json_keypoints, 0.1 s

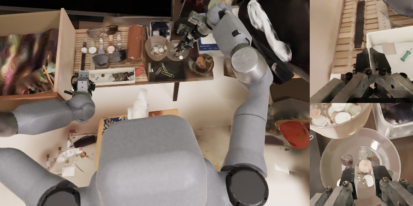R 704 -176 32, 12 49 -87, 97 -25 0, 23. L 598 269 34, 80 11 -60, -3 -97 -22, 5. Camera -47 -5 1139, 40 -3 -92, -10 -99 -1
{"right": {"points": [689.0, -234.0, 136.3, 682.9, -170.2, 32.6, 724.8, -181.1, 32.4]}, "left": {"points": [502.3, 255.9, 105.4, 597.4, 256.8, 31.2, 598.2, 280.9, 36.7]}}

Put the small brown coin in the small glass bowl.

{"right": {"points": [678.8, -236.9, 163.5, 676.0, -173.3, 59.6, 717.0, -185.3, 59.9]}, "left": {"points": [502.3, 255.9, 105.5, 597.5, 258.7, 31.7, 598.3, 278.7, 36.3]}}
